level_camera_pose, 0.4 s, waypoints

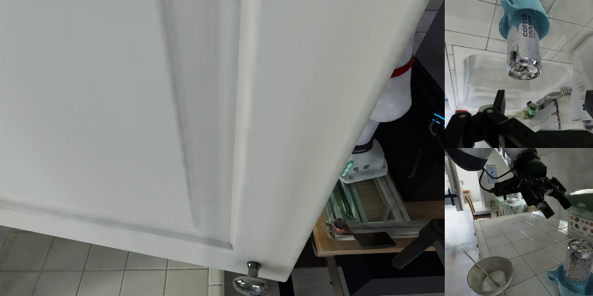R -202 598 873, -24 71 66, -95 -2 -31, 84. Camera 819, 0 75 66, 100 0 0
R449649468476571566405498469084

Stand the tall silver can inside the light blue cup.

R453648467479572566405500470084
